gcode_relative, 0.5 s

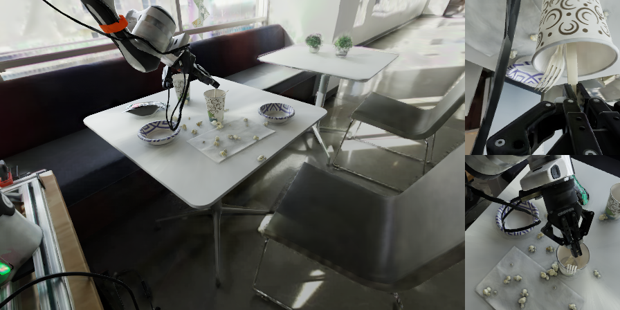R 700 208 149, 69 -33 -65, 43 90 0, 8. Camera 189 -521 463, 51 63 -59, 77 -63 -1

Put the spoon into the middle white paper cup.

G91 G1 X0.6 Y0.4 Z-0.6 A0.1 B-0.1 C0.1 S36.6
